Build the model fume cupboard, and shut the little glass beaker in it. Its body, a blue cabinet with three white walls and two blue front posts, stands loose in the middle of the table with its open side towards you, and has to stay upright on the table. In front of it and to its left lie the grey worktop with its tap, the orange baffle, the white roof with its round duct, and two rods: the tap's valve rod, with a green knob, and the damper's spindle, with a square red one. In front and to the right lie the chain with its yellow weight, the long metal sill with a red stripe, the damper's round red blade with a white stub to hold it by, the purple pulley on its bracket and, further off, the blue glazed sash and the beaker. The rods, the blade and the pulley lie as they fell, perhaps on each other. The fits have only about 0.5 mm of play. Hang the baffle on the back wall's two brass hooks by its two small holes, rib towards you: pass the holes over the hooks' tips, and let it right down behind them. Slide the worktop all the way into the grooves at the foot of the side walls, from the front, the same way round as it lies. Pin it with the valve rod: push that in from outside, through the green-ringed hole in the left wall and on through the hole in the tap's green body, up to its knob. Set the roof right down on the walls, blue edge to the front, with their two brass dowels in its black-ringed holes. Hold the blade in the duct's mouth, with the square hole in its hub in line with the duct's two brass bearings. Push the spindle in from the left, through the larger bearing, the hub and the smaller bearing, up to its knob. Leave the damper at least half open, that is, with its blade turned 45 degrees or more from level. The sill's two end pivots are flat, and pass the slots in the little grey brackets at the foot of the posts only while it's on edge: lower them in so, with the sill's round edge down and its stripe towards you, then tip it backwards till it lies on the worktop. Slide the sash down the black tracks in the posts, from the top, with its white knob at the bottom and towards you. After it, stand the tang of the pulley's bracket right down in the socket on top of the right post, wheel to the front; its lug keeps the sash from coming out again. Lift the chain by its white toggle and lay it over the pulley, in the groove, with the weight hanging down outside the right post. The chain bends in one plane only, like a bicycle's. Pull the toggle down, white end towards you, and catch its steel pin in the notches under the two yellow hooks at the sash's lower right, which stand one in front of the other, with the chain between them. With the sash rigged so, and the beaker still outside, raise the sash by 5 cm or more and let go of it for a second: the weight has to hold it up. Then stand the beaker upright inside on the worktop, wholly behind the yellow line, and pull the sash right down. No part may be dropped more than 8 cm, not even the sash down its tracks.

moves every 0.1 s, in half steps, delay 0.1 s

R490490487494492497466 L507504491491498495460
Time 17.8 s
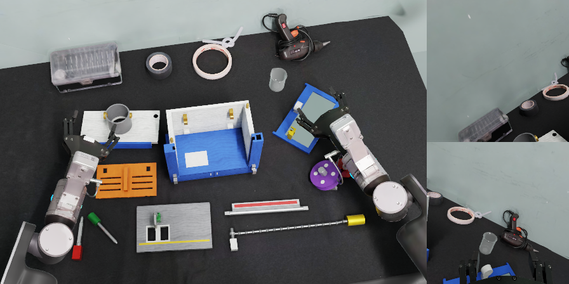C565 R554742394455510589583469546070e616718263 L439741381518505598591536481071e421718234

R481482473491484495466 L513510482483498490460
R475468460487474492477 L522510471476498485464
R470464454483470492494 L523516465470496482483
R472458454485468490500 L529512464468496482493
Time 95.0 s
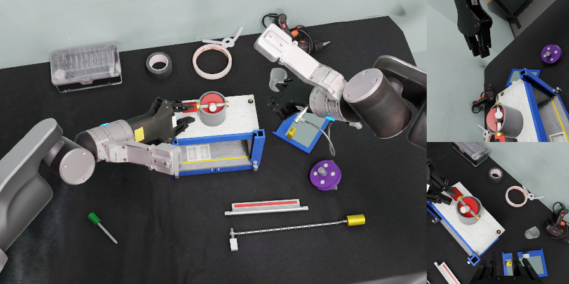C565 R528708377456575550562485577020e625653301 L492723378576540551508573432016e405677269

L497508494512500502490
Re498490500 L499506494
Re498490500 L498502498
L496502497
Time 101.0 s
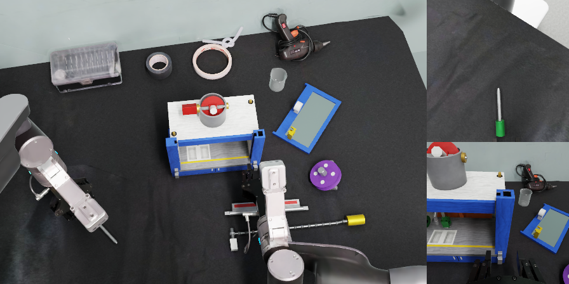C565 R525750360490537593599499511036e610711286 L437763338522595479430500429025e410660278

hold
hold
L496500497
hold
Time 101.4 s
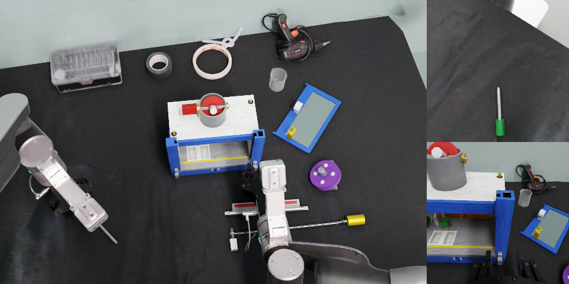C565 R525750360490536593599499511036e610711285 L437763338522595479430500429025e410660278

hold
hold
hold
R498506514 L503516496
R497510524 L505528495
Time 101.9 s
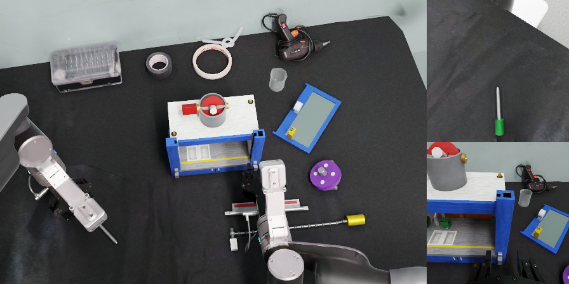C565 R525750360490537593599499511036e609711285 L436763338522595479430500429025e410660278

R501510524 L507528491
R501506522e494514485 L507524493e511494512
R499506520e492518481 L507522495e513490512
R504512515 L501518496
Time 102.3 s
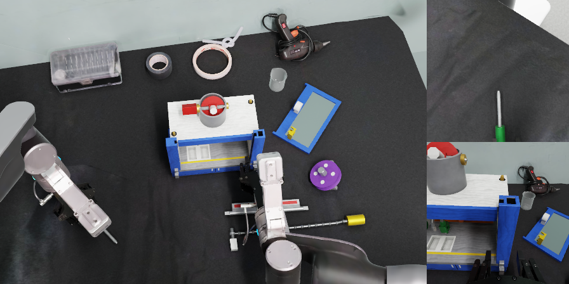C565 R524751365489536593599499512036e608712285 L437768337522595479430500429025e411661279

R503510510 L502512498
R502506512 L504512499
R500504514 L504516497
R500504516e492512487 L504518497
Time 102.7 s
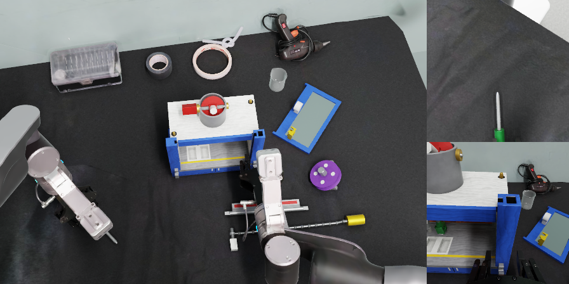C565 R524753367490537593599499511036e607714283 L438770337522595479430500429025e412661280

R500504512e492516483 L504514497
R504508503498502502476 L502506498500498500475
R504504501498500500476 L502502500500498500475
R502502500498500500484 L502502498500500500484
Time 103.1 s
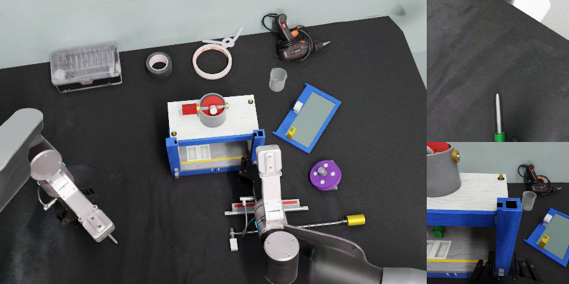C565 R524753369490537593599500511024e606716282 L438772336522595479430500429016e412662280

R500500500500500500491 L502502500500500500485
R500500500500500500491 L502502500500500500485
R500502500500500500491 L502502500500500500485
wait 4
L500478500
L500454502500496500490
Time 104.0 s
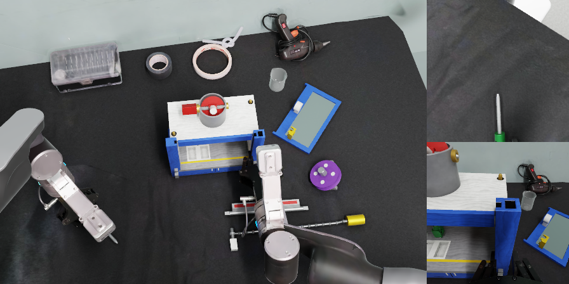C565 R524753369490537592599500511021e606716282 L438772336522595478430500429015e412661280

L500440528502482500490
L505442553504470501490
L509460570506468503490
L510476576504468501490e536494533
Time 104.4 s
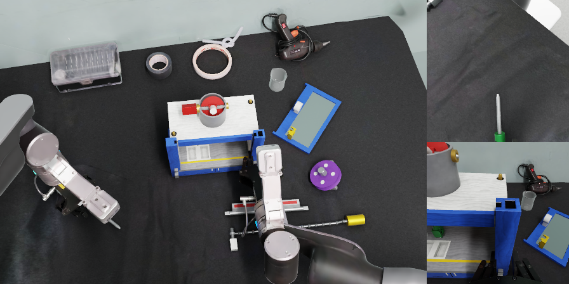C565 R524753369490537592599500511021e606716282 L439763342524595483442500419015e412658280

L510488560502476500490e536496531
L504492561504476503490
L513490568504470501490
L513494552502476500490
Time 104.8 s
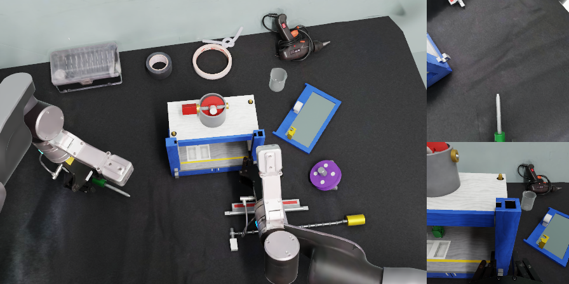C565 R524753369490537592599500511021e606716282 L441760355527596490459502409015e419658286

L519496551500476500490
L524496560500466498490
L520496543502478498490
L522498531500478500490
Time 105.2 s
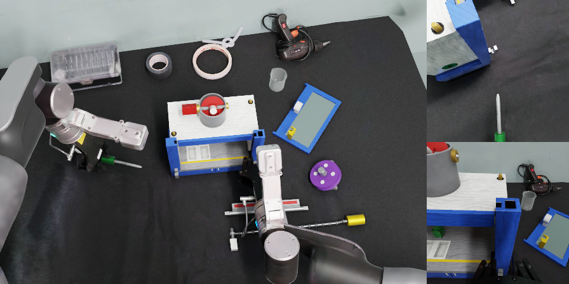C565 R524753369490537592599500511021e606716282 L446760366529596496478503402015e427662291

L528496534498468500490
L527496526498480498490
L526498520498482498490
L526498516498476498490e519494509
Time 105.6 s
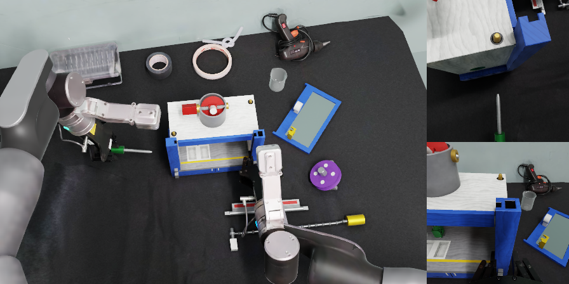C565 R524753369490537592599500511021e606716282 L450760371529596500495501400015e432664294

L532496516498478498490e517490508
L517496508500488502490
L517494508
L518494504
